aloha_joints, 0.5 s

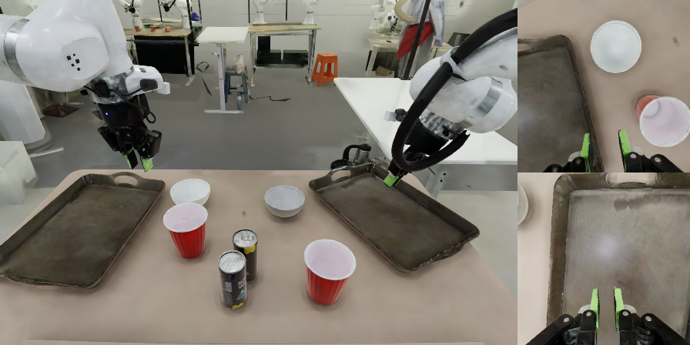R joints 22 2 -27 -123 25 127 -52, 565 -394 115, 10 33 -94, 55 -80 -22, 19. L joints -16 -16 -6 -127 0 120 -4, 472 230 218, 13 -2 -99, -28 -96 -2, 30. Camera -90 -35 569, 83 0 -55, 0 -100 1
[-0.282, -0.272, -0.108, -2.224, 0.008, 2.096, -0.075, 0.36, 0.386, 0.035, -0.472, -2.149, 0.441, 2.211, -0.914, 0.23]

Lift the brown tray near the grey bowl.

[-0.268, -0.215, -0.112, -2.085, -0.017, 1.888, -0.160, 0.36, 0.240, 0.327, -0.512, -1.793, 0.544, 1.867, -1.013, 0.24]
